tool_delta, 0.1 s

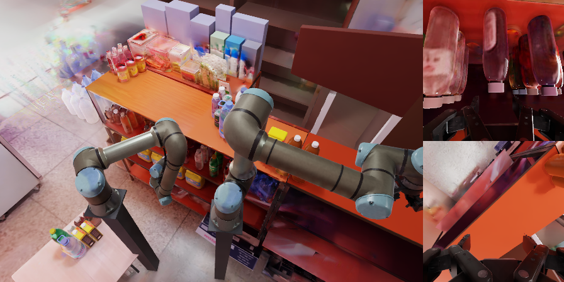R 663 787 406, 38 91 18, -26 -9 96, 88. L -199 1342 1042, 43 31 85, -89 0 45, 60. Camera 1541, 0 77 63, 100 0 0

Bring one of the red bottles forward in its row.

R500500500500500500500 L493500493500500500499
